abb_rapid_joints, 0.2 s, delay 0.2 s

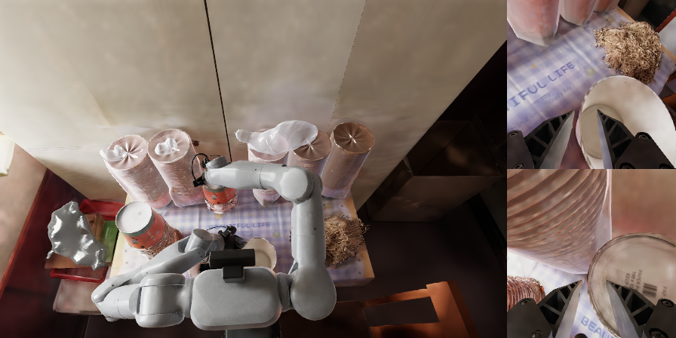R joints 23 -87 -34 -82 157 23 -28, 496 143 266, 37 36 -86, 49 -86 -15, 26. L joints 83 -38 -44 -139 -78 51 30, 240 -12 166, 26 -61 -75, -70 -65 29, 25. Camera -92 -45 1283, 53 -2 -85, -6 -100 -1
T_ROB_R: MoveAbsJ [23.0,-86.7,-34.4,-81.6,157.3,23.1,-28.0], vmax, fine, tool0;
T_ROB_R: g_MoveTo 26.0;
T_ROB_L: MoveAbsJ [83.1,-38.1,-43.5,-138.9,-78.2,51.5,29.7], vmax, fine, tool0;
T_ROB_L: g_MoveTo 25.4;

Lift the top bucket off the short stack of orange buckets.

T_ROB_R: MoveAbsJ [20.6,-86.3,-33.5,-81.7,155.5,22.3,-28.8], vmax, fine, tool0;
T_ROB_R: g_MoveTo 7.4;
T_ROB_L: g_MoveTo 25.7;
